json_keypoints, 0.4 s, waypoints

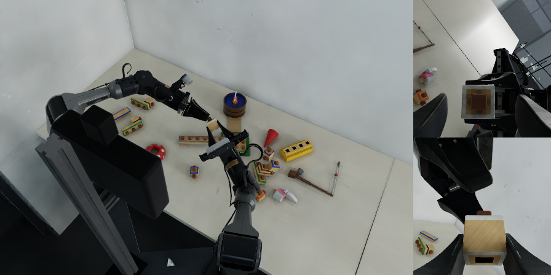R 240 -66 341, 54 83 15, 75 -56 36, 31. L 247 -25 369, 16 -93 -33, -63 -35 70, 57. Camera -346 -411 1176, 51 33 -79, 53 -85 -1
{"right": {"points": [174.7, -165.7, 323.4, 220.7, -52.3, 332.1, 258.8, -80.7, 350.6]}, "left": {"points": [227.1, 87.1, 408.6, 222.7, -38.2, 396.0, 270.8, -11.0, 342.5]}}

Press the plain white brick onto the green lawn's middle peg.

{"right": {"points": [174.8, -165.8, 323.4, 232.4, -61.0, 337.7, 247.3, -72.1, 344.9]}, "left": {"points": [230.9, 63.9, 396.5, 226.1, -61.5, 383.6, 274.1, -33.7, 329.2]}}
